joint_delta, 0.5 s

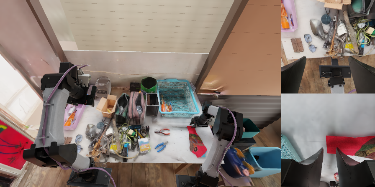R joints -16 126 82 -42 -2 69, 392 -369 23, 7 1 -100, -99 -10 -7, 26. L joints 11 85 110 -87 4 10, 275 350 367, 46 1 -89, 0 -100 -2, 87. Camera -102 30 885, 68 3 -73, 8 -100 3

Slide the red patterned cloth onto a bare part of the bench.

R500498498503501500474
